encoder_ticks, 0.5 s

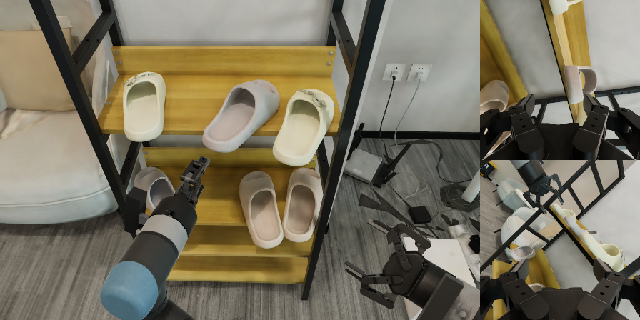R joints -224 -93 92 2 -6 -228, 507 -211 809, 61 79 0, 54 -41 74, 85. L joints -213 -92 107 -183 -71 -82, 629 95 850, 95 -24 -19, 13 -23 96, 65. Camera 151 -9 1401, 69 3 -72, 4 -100 -1
-498,988,3092,2076,1976,-551,85,-377,997,3264,-38,1241,1111,65

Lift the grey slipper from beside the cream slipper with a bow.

-469,1038,3011,2091,1951,-624,85,-374,1062,3217,-135,1245,1029,65
